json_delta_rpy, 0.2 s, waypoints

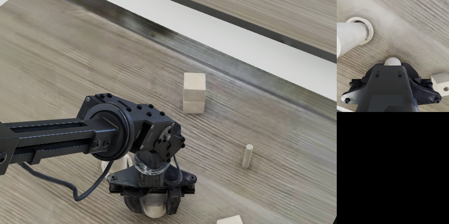R 268 -27 29, 0 0 -100, 52 -85 0, 28. Camera 30 -197 592, 51 32 -80, 54 -84 0

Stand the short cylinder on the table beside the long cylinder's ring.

{"arm": {"position": {"x": -0.7, "y": -3.4, "z": -6.8}, "rotation": {"roll": 0.4, "pitch": 0.7, "yaw": -1.2}, "grip": 0.37}}
